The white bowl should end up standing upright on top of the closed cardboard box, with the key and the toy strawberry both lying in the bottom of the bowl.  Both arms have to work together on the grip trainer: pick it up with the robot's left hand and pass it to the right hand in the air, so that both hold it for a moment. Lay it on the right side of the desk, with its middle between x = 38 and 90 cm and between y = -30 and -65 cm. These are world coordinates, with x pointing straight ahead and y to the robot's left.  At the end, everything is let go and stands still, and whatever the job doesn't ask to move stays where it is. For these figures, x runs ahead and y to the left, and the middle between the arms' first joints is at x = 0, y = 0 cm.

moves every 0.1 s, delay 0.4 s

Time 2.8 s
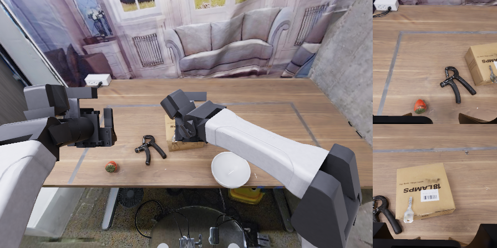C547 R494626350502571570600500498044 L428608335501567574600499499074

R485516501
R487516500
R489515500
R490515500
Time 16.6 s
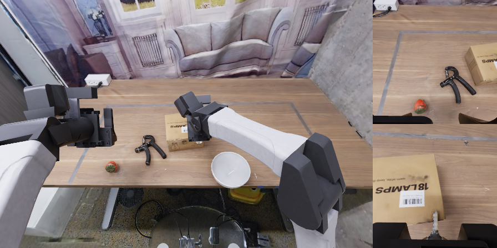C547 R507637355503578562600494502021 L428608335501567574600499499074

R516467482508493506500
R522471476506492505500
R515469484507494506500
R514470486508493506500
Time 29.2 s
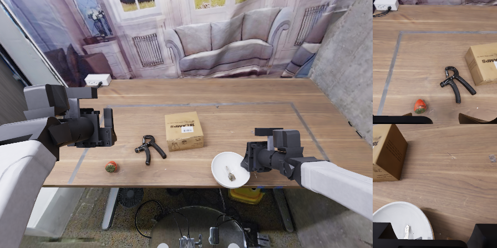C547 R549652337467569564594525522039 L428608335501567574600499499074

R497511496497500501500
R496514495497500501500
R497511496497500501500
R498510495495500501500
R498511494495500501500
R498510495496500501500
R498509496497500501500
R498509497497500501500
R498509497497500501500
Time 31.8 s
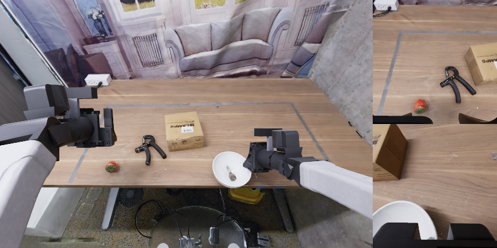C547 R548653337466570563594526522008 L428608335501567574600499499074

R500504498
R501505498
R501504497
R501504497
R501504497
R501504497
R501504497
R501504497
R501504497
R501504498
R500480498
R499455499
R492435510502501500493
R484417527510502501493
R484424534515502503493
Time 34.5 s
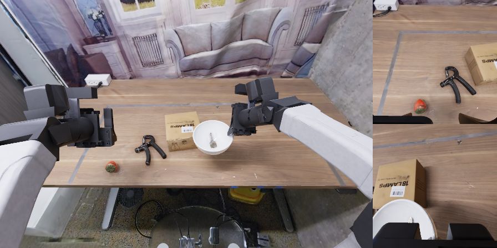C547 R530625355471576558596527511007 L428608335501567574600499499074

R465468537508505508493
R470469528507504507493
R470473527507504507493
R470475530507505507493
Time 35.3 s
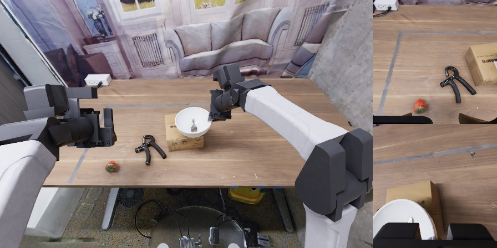C547 R512626374474576560595530504007 L428608335501567574600499499074

R489483511506502505493
R489485511506501505493
R489489511505501505493
R489491510504501504493
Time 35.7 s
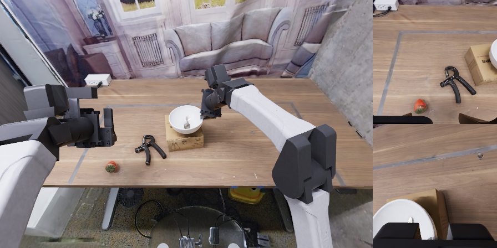C547 R508630378475577559595530501007 L428608335501567574600499499074

R490493509504500503493
R490496508503500503493
R491498507503500503493
R491500507502500502493
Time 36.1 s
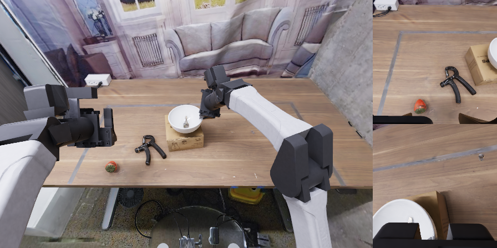C547 R508631380475576560595531500007 L428608335501567574600499499074

R491501506
R492501505
R492501504
R492501503
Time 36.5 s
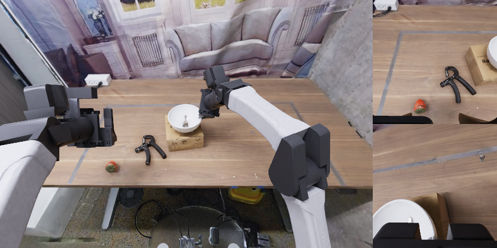C547 R507631381474575560595532501007 L428608335501567574600499499074

R492500503
R493501503
R493501503
R493501503
R493500503
R493501503
R493501503
R493500503
R493501502
R493500502
R494501502
R493501502
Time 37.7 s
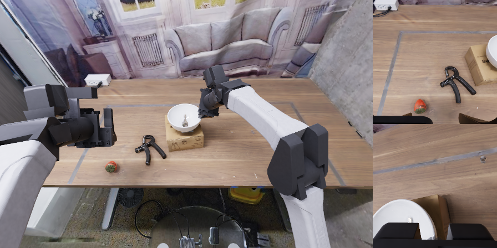C547 R507631381474575561595532501007 L428608335501567574600499499074

R493500502
R493500502
R493500502
R494500501
R494500501
R494500501501500502539
R494501501501500502539
R494501500501500501533
R496499498500499501511
R497497499
R497497499
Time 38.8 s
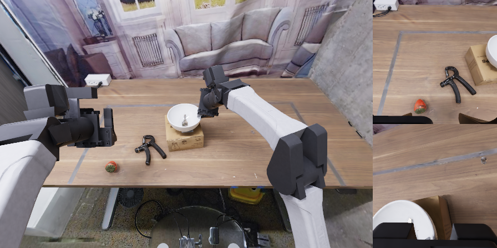C547 R506631382474574561594533500035 L428608335501567574600499499074

R497496499
R497494499
R497479495 L495512499499500500500
R497464490 L491525497497501500500
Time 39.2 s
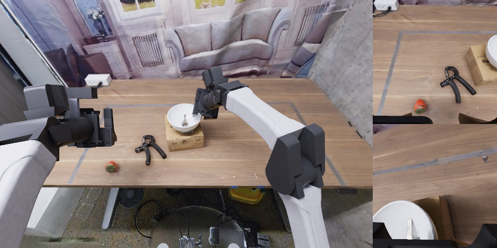C547 R506633382474575561595533500047 L428608335501567574600499499074

R495449489503500502500 L488537494495502500500
R493450496507500503500 L493532494495503500500
R502455491509498502500 L493533495495504500500
R514460480510496500500 L491537496496504500500
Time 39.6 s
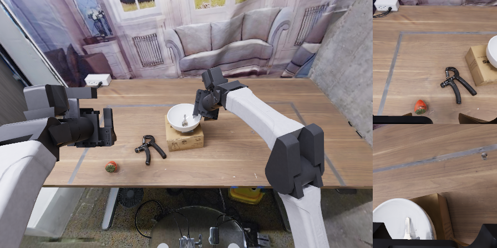C547 R507633379475578557595531499047 L427610335500567574600499501074

R521456474511494499500 L489542494494504500500
R528456471514492499500 L490545493493504500500
R532462471516490498500 L490543494494505500500
R538475468515489497500 L490542493494505501500
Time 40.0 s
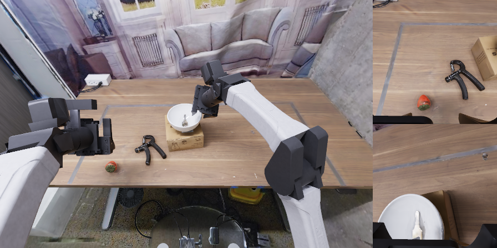C547 R506627376474577558595532501047 L423619334501570572600499500074

R533483477511492497500 L494532494495505500500
R533487477510492496500 L494532494496505500500
R532487475512491496500 L492533495496504500500
R536487468513489496500 L490540493495504500500
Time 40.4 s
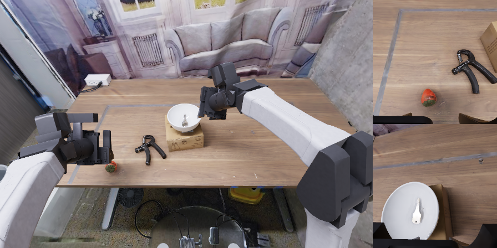C547 R513620367470570565595530512047 L419632332501574567600499499074

R529482477512491497500 L494533492495504500500
R529482477513491497500 L499520494497504500500
R529485475514490496500 L501508498499503500500
R536490468513489495500 L502504499
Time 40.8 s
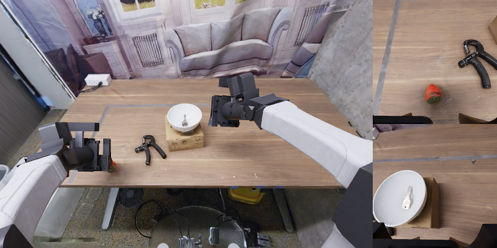C547 R522623360468567567595525521047 L415642331502577564600500497074

R527487477512491496500 L502505499
R526487477513490496500 L502505499
R527489474513489496500 L502505499
R532493470513489496500 L502505499
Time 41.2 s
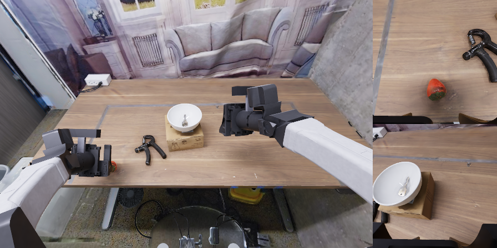C547 R531622352464561570593520530047 L414646330503578562600500496074

R525490477512490497500 L502505498
R519490480512490497500 L502505498
R516491482511491497500 L501504498
R516492482510492497500 L501503499
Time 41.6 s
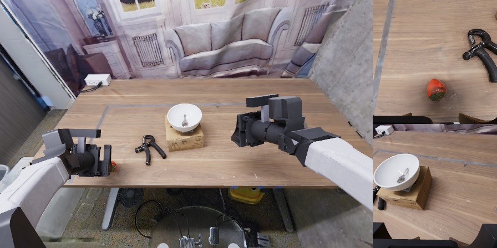C547 R542623344460556573591513539047 L415646330503578562600500495074

R514491485510493497500 L501503499
R512490487509494497500 L501503499
R510491489508495498500 L501503499
R509492490508495498500 L501503499
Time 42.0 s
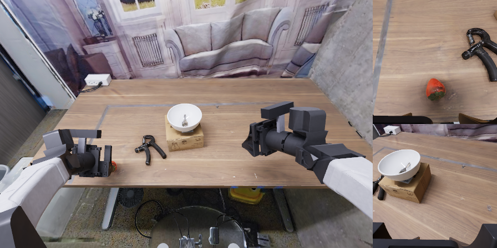C547 R547623339457553573589509545047 L415646330504578562600500495074

R509493489507496498500 L501502498
R509493490507496498500
R509492491507497498500
R507492492506497498500
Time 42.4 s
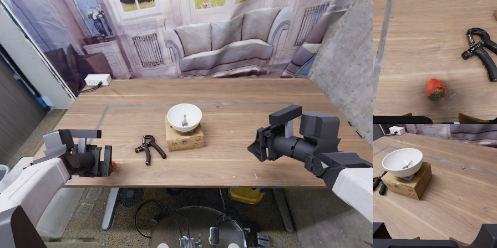C547 R550623337454550574587506550047 L415647330504578562600500495074

R504493493506498499500
R503493495505498499500
R503494495504499499500
R504492496504500499500
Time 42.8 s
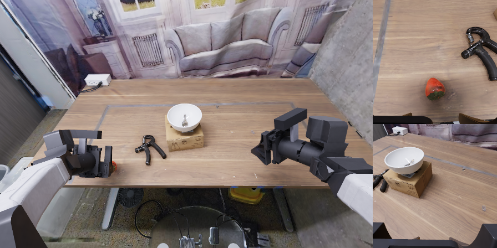C547 R552623335453548574585504552047 L415647330504579562600499494074

R504492497504500499500
R504493497504500499500
R504492497504500499500
R504493496504500499500
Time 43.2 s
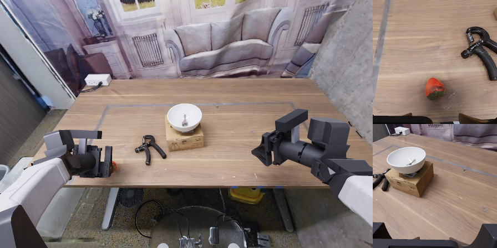C547 R551623334452548573585504553047 L415647329504579562600499494074

R504492497504500499500
R504492497504500499500
R504493497504500499500
R504492497504500499500
R504492497504500499500
R504492497504500499500 L500509512
R504492497504500499500 L501517521
R504492497504500499500 L501523525
R503494497504500499500 L503518518
R501497497 L503513517
R500501498 L501509518
L501511517
L501510515
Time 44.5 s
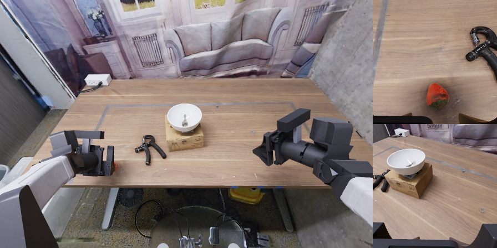C547 R552621334452546575585502553047 L414654334505579561600499493074

L501507514
L501505513
L501505513
L501505513
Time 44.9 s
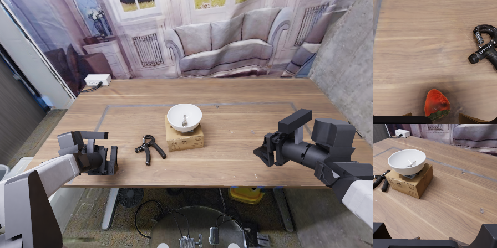C547 R552621334452546575585502553047 L414658337505579561600499493074

L501506513
L501504512
L501501510
L501498510
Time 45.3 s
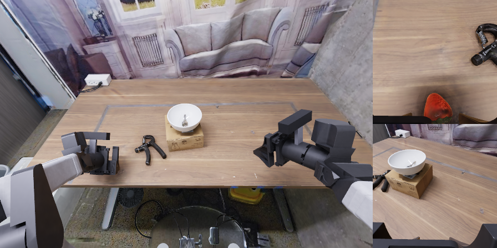C547 R552621334452546575585501553047 L415661339505579561600499493074

L500497510
L500497510
L500497510
L500497510
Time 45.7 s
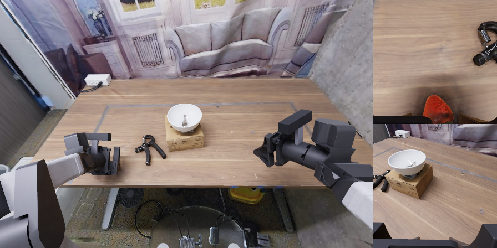C547 R552621334452546575585501553047 L415662339505579561600499493074

L500497510
L500496509
L499495508
L498495507
L498496505
L499496505
L499497504
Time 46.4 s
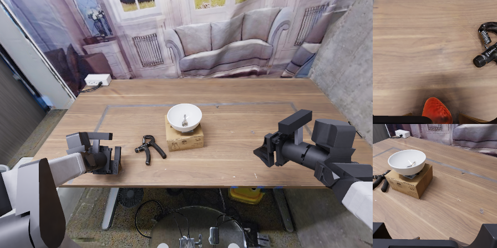C547 R552621334452546575585501553047 L415662340504579561600499494074

L499497504
L499497504
L499497504
L499497504
L499497504
L500498503
L500499502
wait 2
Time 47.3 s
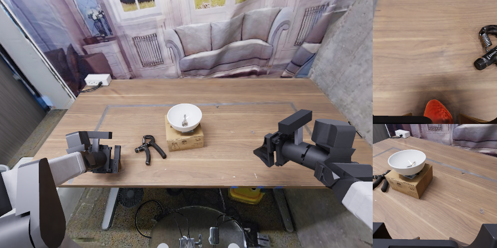C547 R552621334452546575585501553047 L415661341504579561600499495074

L500499501500499500493
L500499501500499500493
L500499501500500500487
L500499501500500500487
L500500501500500500487
L500500500500500500487
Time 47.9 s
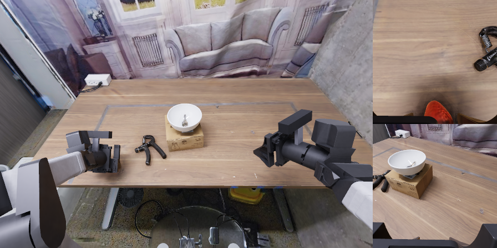C547 R552621334452546575585501553047 L415661341503579561600499495064

L500500500500500500487
L500500500500500500487
L500500500500500500493
L500500500500500500487
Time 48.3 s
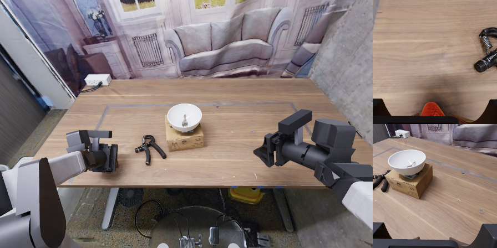C547 R552621334452546575585501553047 L415661342503579562600500495040

L500500500500500500487
L500500500500500500493
L500500500500500500493
L500500500500500500493
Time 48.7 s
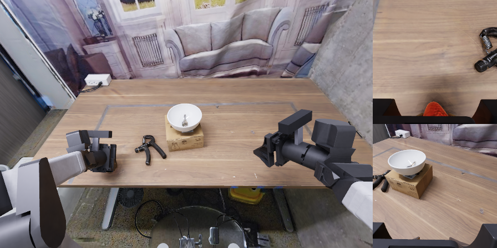C547 R552621334452546575585501553047 L415661342503579562600500495037

hold
hold
hold
L500478500
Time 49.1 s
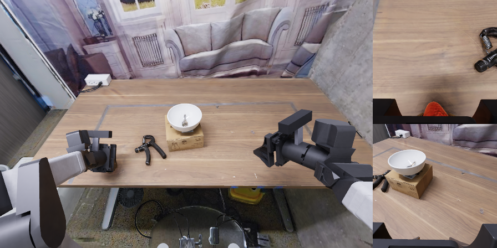C547 R552621334452546575585501553047 L415661342503579562600500495036

L500455500
L509438508503501501490
L517426518508501502490
L533434524508502502490
L543448523506501501490
L548458521504500500490
L548460520503498499490
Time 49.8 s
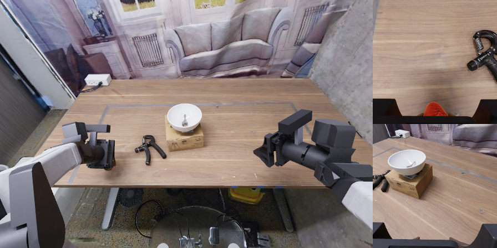C547 R552621334452546575585501553047 L418648342505581559600498494036

L546459521504497499490
L545461523503497499490
L545468522501498499490
L545471522
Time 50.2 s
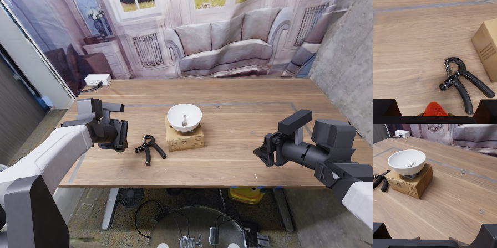C547 R552621334452546575585501553047 L437631352508577563599499488036

L540476520500497500490
L535480519502497500490
L530484517
L530491517500498500490
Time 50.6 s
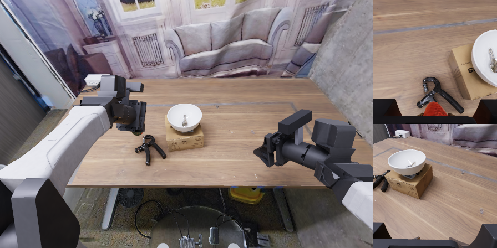C547 R552621334452546575585501553047 L452621359510576564599499486036

L532496519
L533499520500499500490
L533504520
L532507521500499500490
